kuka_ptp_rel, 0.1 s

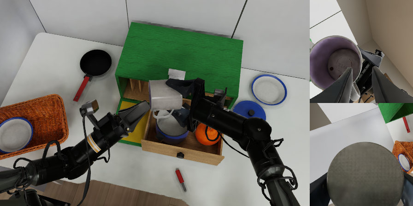R joints 20 83 -62 89 47 5, 335 -28 355, 39 90 -22, -38 -6 -92, 80. L joints -46 73 -31 -4 -54 -56, 278 34 380, 70 -66 26, -49 -18 85, 25. Camera 12 -48 990, 42 8 -91, 20 -98 0

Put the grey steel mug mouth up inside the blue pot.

R: GRIP(65.0)
L: PTP_REL {A1 -0.03, A2 0.79, A3 -0.86, A4 -0.13, A5 -0.05, A6 -0.05}
L: GRIP(25.7)
